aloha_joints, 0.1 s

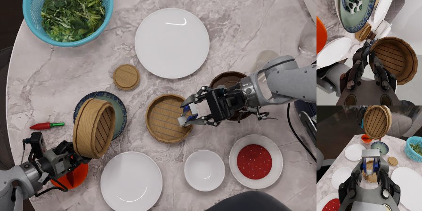R joints 17 -24 -49 -104 -41 -26 -31, 364 -129 211, 18 94 -29, 98 -17 8, 35. L joints 57 -47 -50 -81 -46 25 -56, 419 119 151, 12 -90 -41, 56 -28 78, 5. Camera 225 19 1153, 20 -10 -98, -46 -89 0
[1.001, -0.827, -0.881, -1.406, -0.800, 0.444, -0.973, 0.04, 0.289, -0.422, -0.857, -1.809, -0.711, -0.451, -0.549, 0.29]

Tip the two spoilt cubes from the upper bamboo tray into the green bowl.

[1.001, -0.827, -0.881, -1.406, -0.800, 0.444, -0.973, 0.00, 0.180, -0.120, -0.877, -2.100, -0.801, -0.231, -0.486, 0.18]
